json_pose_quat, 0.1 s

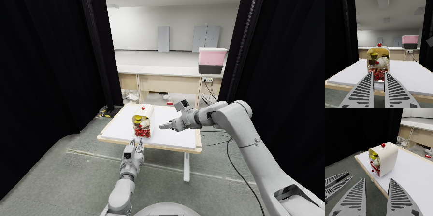R 468 7 242, 60 54 -59, 67 -74 0, 64. L 438 168 150, 99 0 -10, 0 -100 0, 29. Base. Camera -119 27 684, 87 0 -50, 0 -100 0
{"right": {"position": [0.468, 0.007, 0.242], "rotation": [0.164, -0.832, -0.318, -0.425], "gripper": 0.064}, "left": {"position": [0.438, 0.168, 0.150], "rotation": [0.002, 0.743, 0.000, 0.670], "gripper": 0.029}, "base": [0.000, 0.000, 0.000]}

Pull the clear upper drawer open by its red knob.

{"right": {"position": [0.469, 0.007, 0.242], "gripper": 0.065}, "left": {"gripper": 0.030}, "base": [0.009, -0.004, 0.007]}
